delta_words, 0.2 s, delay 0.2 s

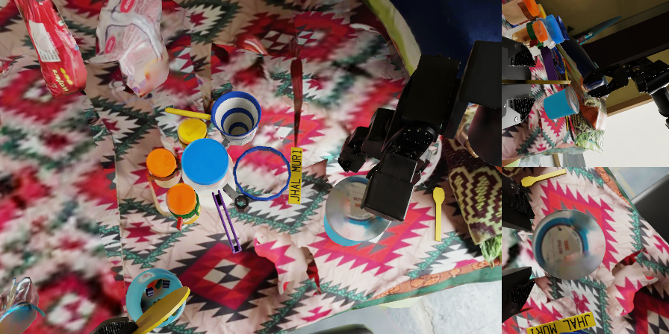R 196 692 247, -1 100 -1, -93 0 37, 44. L -179 720 1, 79 0 61, 57 37 -73, 5. Camera 865, 0 94 35, 100 0 0

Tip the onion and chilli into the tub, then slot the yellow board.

R left 9 away 15 cw 2 tipleft 1 close 2 L left 1 up 27 tipaway 0 close 5
